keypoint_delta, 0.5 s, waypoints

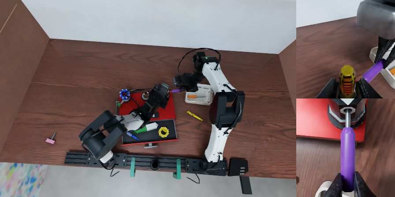R 199 833 401, -43 90 -8, -19 0 98, 13. L 101 790 374, 52 32 79, 84 -6 -53, 15. Camera 931, 1 92 38, 100 -1 0

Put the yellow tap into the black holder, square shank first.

R500500500496500513501500487 L502517496486496512510494496
